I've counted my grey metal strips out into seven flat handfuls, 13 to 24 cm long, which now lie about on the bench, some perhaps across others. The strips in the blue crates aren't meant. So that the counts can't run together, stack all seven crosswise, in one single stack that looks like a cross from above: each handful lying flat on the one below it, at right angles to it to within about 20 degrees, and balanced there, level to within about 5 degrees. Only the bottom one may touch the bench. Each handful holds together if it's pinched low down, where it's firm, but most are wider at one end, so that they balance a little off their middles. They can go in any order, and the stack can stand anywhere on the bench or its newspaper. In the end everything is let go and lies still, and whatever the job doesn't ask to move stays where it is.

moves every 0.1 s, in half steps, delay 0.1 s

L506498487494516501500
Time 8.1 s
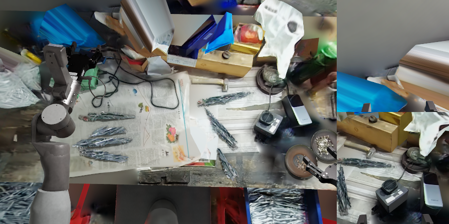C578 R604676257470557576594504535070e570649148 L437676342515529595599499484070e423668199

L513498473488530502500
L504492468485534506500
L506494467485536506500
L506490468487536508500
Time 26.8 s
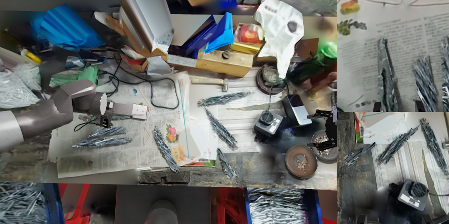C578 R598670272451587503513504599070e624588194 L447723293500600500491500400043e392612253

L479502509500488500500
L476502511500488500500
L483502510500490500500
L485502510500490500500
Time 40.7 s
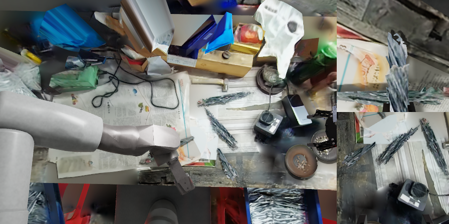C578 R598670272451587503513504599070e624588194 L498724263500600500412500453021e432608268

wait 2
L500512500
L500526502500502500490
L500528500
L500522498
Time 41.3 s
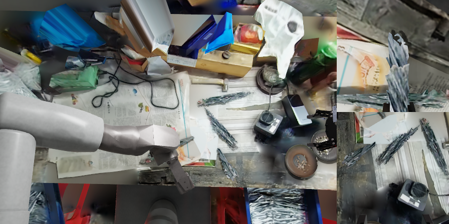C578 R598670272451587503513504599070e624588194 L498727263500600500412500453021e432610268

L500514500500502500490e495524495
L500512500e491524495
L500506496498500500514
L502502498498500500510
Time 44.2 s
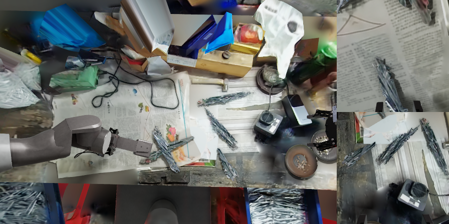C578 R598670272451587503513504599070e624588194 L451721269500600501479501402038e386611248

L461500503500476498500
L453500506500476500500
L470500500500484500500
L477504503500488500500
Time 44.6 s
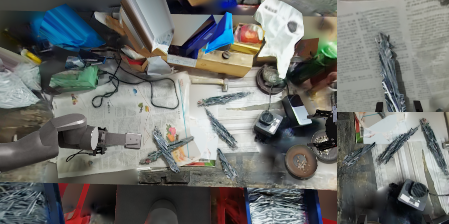C578 R598670272451587503513504599070e624588194 L443721270500600500494500400038e381611242

L480508502500488500500
L479508503500490500500
L482506502500492500500
L486506502500492500500
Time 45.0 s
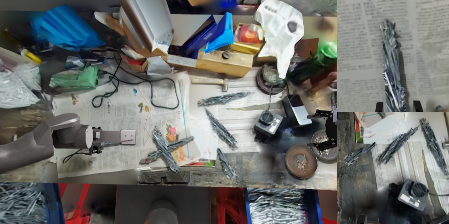C578 R598670272451587503513504599070e624588194 L439722271500600501501501400038e379611240

L486506500500492500500
L486506502500492500500
L486506502500492500500e498492500
L492504501e500492504
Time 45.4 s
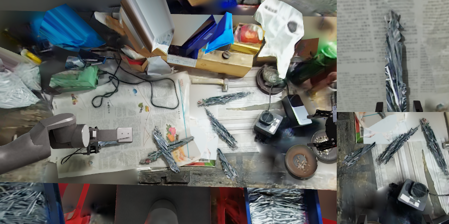C578 R598670272451587503513504599070e624588194 L437723271500600500507500400038e378612238

L496500501
hold
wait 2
L502522502
L502544502
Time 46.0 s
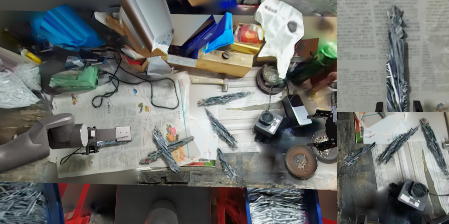C578 R598670272451587503513504599070e624588194 L436724271500600501508501400038e378611239

L499544496
L499530496
L500518498
L500512500
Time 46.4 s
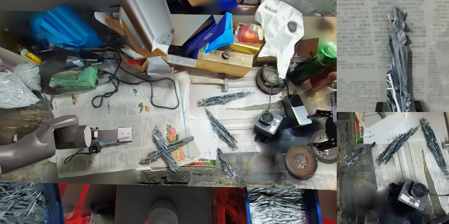C578 R598670272451587503513504599070e624588194 L436731271500600501508501400038e380614240

L500508498498500500461
L500506500498500500461
L502504498500500500473
L500502498500500500480
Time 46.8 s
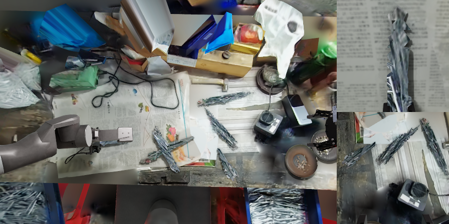C578 R598670272451587503513504599070e624588194 L436732272500600500508500400020e380615240

L508472497500498500480
L517442496500496500480
L546448500500492498490
L566470500502488498490
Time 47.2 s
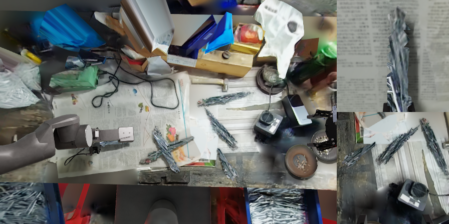C578 R598670272451587503513504599070e624588194 L438726271499600500511500401020e380614240

L579484494500488498490e535528530
L556492491498494498490e527514526
L553496496502494500490
L561498497502488500490
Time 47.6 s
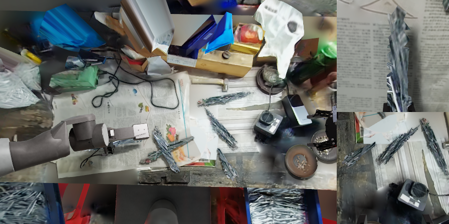C578 R598670272451587503513504599070e624588194 L450723270500600500518500402020e385617245

L582500488498488498490
L555500495500492498490
L550498502502494500490
L561500497500488500490e552506535
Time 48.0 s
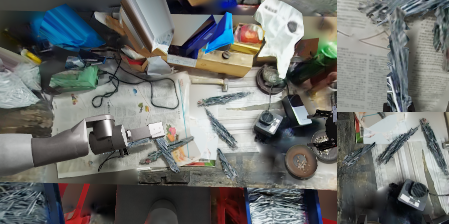C578 R598670272451587503513504599070e624588194 L463723268500600500528499404020e395623250

L577500495502488500490
L550500502502494500490
L553500495500492500490e547504524
L561500494500488500490e561498532
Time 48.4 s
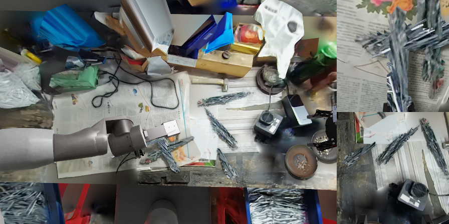C578 R598670272451587503513504599070e624588194 L474723267500600500534500406020e403625255

L573498499502490500490
L550500500502492500490
L542500499500494500490e547482524
L539500497500492500490e549470528
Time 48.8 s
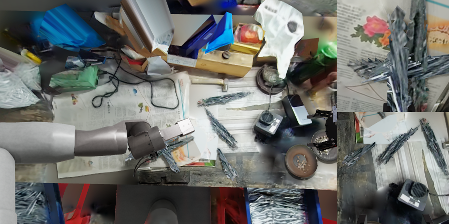C578 R598670272451587503513504599070e624588194 L486723266500600500541500409020e413626259

L533498506504494500490
L526500503
L522500499500498500490e533478514
L520500498500496500490e532472516
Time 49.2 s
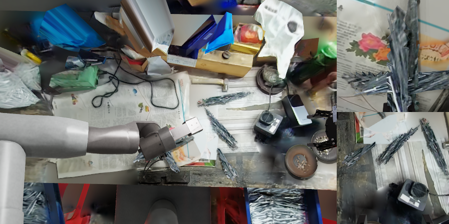C578 R598670272451587503513504599070e624588194 L492723265500600500544500410020e421622263

L513498506
L514500504
L516500500500498500490
L516500500500496500490e523486507
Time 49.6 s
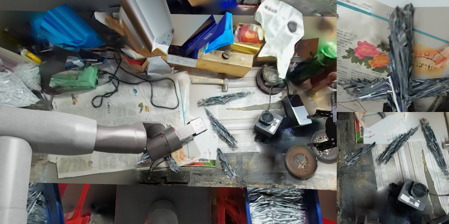C578 R598670272451587503513504599070e624588194 L495723265500600500546500411020e426619265

L510500499e517484506
L501498504
hold
hold
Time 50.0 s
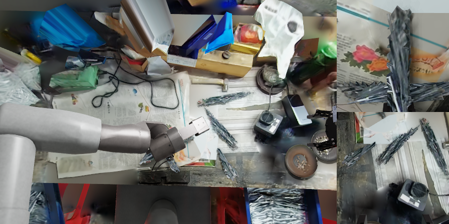C578 R598670272451587503513504599070e624588194 L497723265500600500547500412020e428618266

hold
L500512500
L500526500
L500526498
L500520496
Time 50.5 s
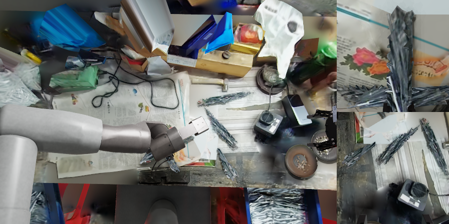C578 R598670272451587503513504599070e624588194 L497725265500600500547500412020e429619265

L500514498
L500512498
L500506498500502500514e508494503
L500502498500502500510e506490503
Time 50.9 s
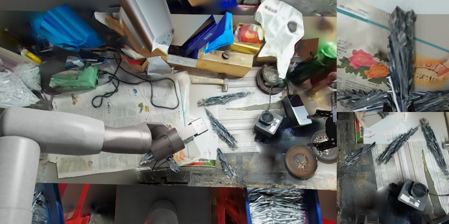C578 R598670272451587503513504599070e624588194 L497728265500600500547500412021e429620265

L500500502500502500508
hold
hold
hold
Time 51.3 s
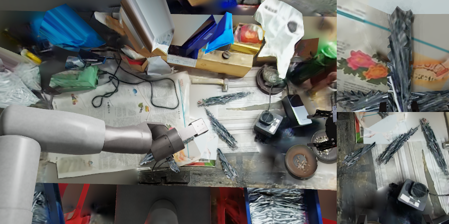C578 R598670272451587503513504599070e624588194 L497728265500600500546500411029e429619265

L492472501500500500515
L482444502500500500515
L459450509502500498511
L438474514
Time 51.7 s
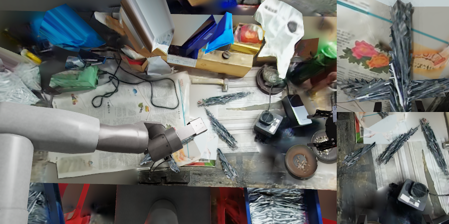C578 R598670272451587503513504599070e624588194 L494722265500600500546500411043e426616266

L424488511e440462497
L453492504e470466500
L453496508
L439498506
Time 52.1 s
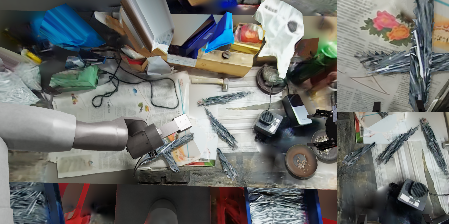C578 R598670272451587503513504599070e624588194 L483719267501600501546500411044e415609265

L420500508
L451500504
L451500504e471476492
L439498506e462470485
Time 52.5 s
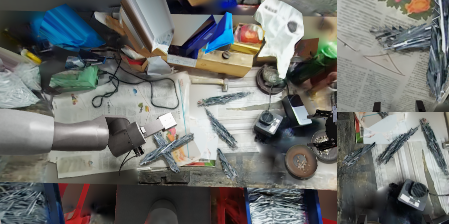C578 R598670272451587503513504599070e624588194 L472720268501600501546500411044e407606263

L420498512
L451498506
L451500504
L441498505
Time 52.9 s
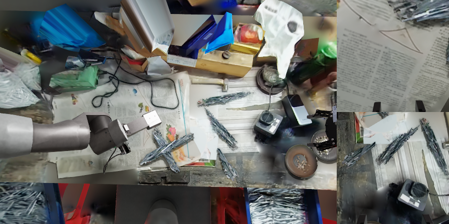C578 R598670272451587503513504599070e624588194 L460719270500600501546501411044e399602259

L422500508
L451498504
L451498504e461500471
L441498505e452500462
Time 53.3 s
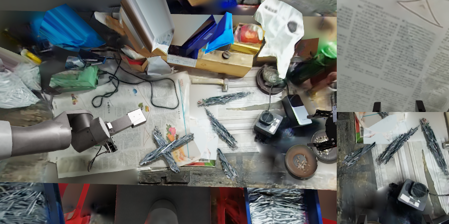C578 R598670272451587503513504599070e624588194 L449719271500600501546501411044e392599254

L425500507
L453500502
L453496506
L441494507e461498457
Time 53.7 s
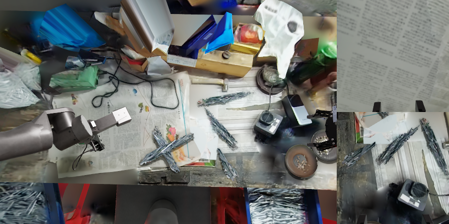C578 R598670272451587503513504599070e624588194 L438719273500600501546500411044e384598248

L422494508e452500446
L453496504
L453494506
L440488509
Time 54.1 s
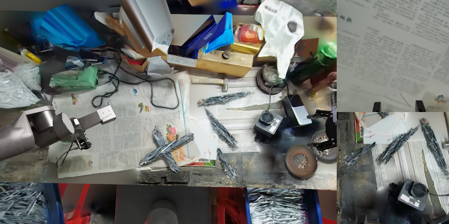C578 R598670272451587503513504599070e624588194 L427718274500600501546500411044e377597240

L422486510e463498443
L453490508e471512456
L455486504
L445480503
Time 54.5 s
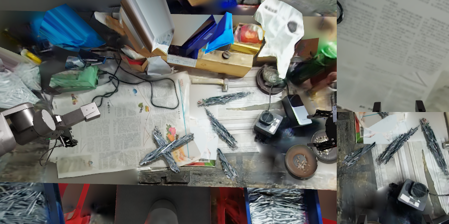C578 R598670272451587503513504599070e624588194 L415716276500600501546501411044e372596232

L428474511
L455482508e483508462
L450462510e479508445
L435442506
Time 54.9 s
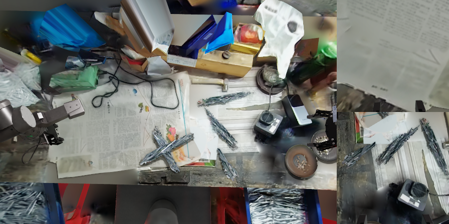C578 R598670272451587503513504599070e624588194 L404712277500600500545500411044e368595223

L438414510
L460400511
L487434510
L499476508
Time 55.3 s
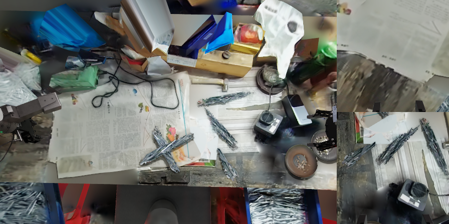C578 R598670272451587503513504599070e624588194 L394696278500600500546500411044e364594211

hold
hold
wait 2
R502504500e500492498
R504514499502500496500e500498498
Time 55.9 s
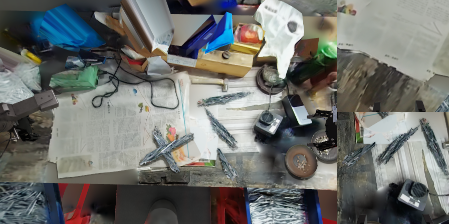C578 R597670272451587503513504599070e624588193 L394695278500600501546501411044e364594210

R508528497505498495500e501508494
R504540497507494495500e503522494
R502554498509490493500e502532498
R496564500509486491500e502540500
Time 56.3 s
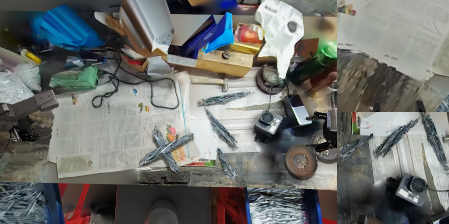C578 R600677271455589505511500599070e624591193 L394695278500600501546500411044e364594210

R488570502511482491500e501546504
R475576509513478494500e499550510
R460580511515472494500e498554516
R445580517517466494500e495556524
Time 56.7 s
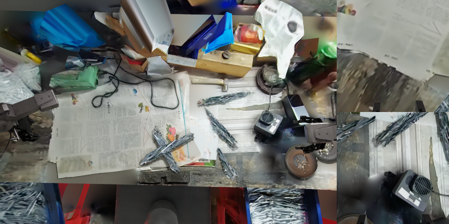C578 R598692272461592506496491600070e624599194 L394695278500600501546500411044e364594210

R431580518519460494500e492556531
R413574521521452495500e489554539
R400564526523446495500e486550549
R388554526523440497500e483544558
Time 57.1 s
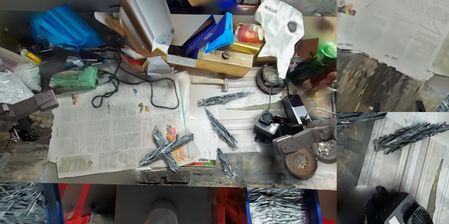C578 R583710276465593508461477589070e621611202 L394695278500600501546500411044e364594210

R382546526523434497500e478538566
R380536523523430495500e475528571
R383528516523428493500e473518575
R394520509523426493500e471508575
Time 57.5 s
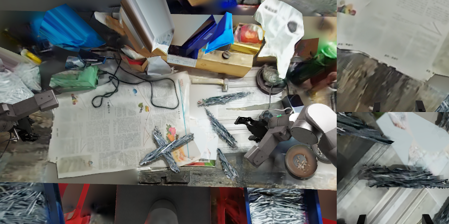C578 R564718280466594506427469561070e618617213 L394695278500600501546500411044e364594210

R405516500521424493500e468498577
R426514495518426488500e466488576
R447512491514426484500e465480574
R467508494512430481500e465474568
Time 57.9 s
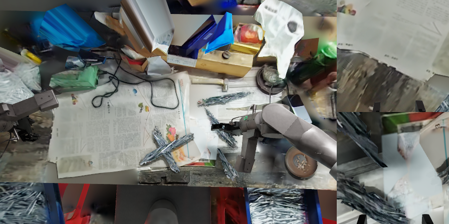C578 R546723279472596501404472505070e611616229 L394695278500600501546500411044e364594210

R487506494512434481500e466468560
R504504497509440479500e469464553
R518502498507448477500e470464547
R524498505507454479500e473466541
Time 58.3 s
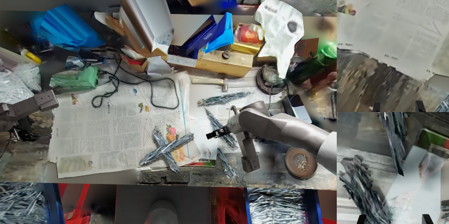C578 R546725278485599499407485466070e605611239 L394695278500600501546500411044e364594210

R530496504504462480500e476468531
R530496506502470482500e481474526
R524496505502478486500e486480518
R513496506501488492500e491488511
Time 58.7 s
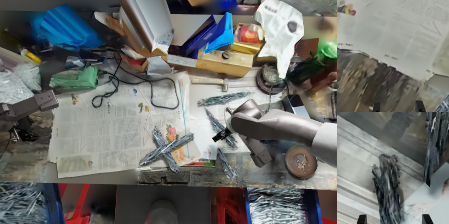C578 R552724278498600499417498444070e601605245 L394695278500600501546500411044e364594210

R506498503e498494504
hold
hold
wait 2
R500512500500500500475
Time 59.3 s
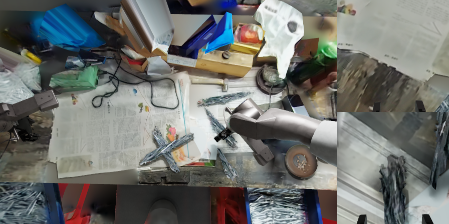C578 R553724279500600499419500441070e600604246 L394695278500600501546500411044e364594210

R500524500500498500475
R500532498500498500483
R500522496
R500518498
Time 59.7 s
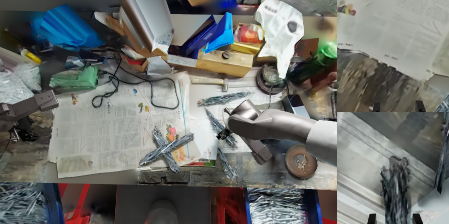C578 R553728279500600500420500440046e599606247 L394695278500600501546500411044e364594210

R498520500
R500520498
R500516496e500518496
R500510498e503516494
